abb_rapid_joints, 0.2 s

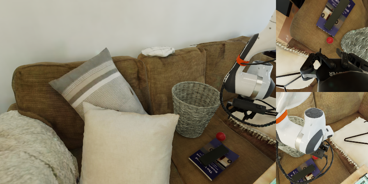R joints -10 34 0 -146 48 182 -2, 373 -143 205, 1 -3 -100, 84 54 0, 68. Camera 60 699 842, 70 -44 -56, -51 -86 3
MoveAbsJ [-10.1,34.2,-0.1,-146.1,48.2,182.2,-2.2], vmax, fine, tool0;
g_MoveTo 67.7;

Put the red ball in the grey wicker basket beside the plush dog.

MoveAbsJ [-12.4,47.3,6.9,-140.8,46.5,196.1,-5.4], vmax, fine, tool0;
g_MoveTo 68.1;
